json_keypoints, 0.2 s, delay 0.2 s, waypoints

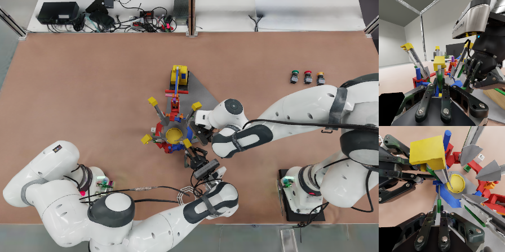R 225 -26 90, -1 32 -95, 81 56 18, 11. L 151 34 122, 82 57 -2, 57 -82 -3, 14. Camera -83 20 1058, 34 0 -94, 0 -100 0
{"right": {"points": [225.9, -64.6, 203.6, 212.2, -34.8, 87.1, 237.1, -17.4, 92.8]}, "left": {"points": [52.3, -34.0, 124.2, 160.5, 20.6, 121.2, 141.1, 48.4, 122.3]}}

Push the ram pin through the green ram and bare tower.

{"right": {"points": [227.5, -59.4, 203.4, 216.2, -26.7, 88.0, 232.5, -15.2, 91.4]}, "left": {"points": [52.6, -34.1, 125.1, 156.9, 26.1, 121.9, 145.1, 43.1, 122.5]}}
